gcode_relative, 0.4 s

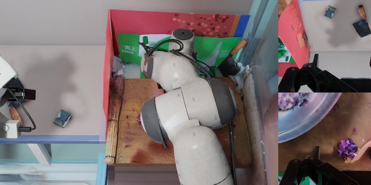R 663 -169 35, 0 -1 -100, -20 98 -1, 87. L 351 302 449, 50 -2 -86, 1 100 -2, 88. Camera -130 -59 1227, 54 3 -84, 5 -100 0

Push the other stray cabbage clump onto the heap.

T1 G91 G1 X0.2 Y0.0 Z-0.3 A0.0 B0.0 C0.0 S87.6
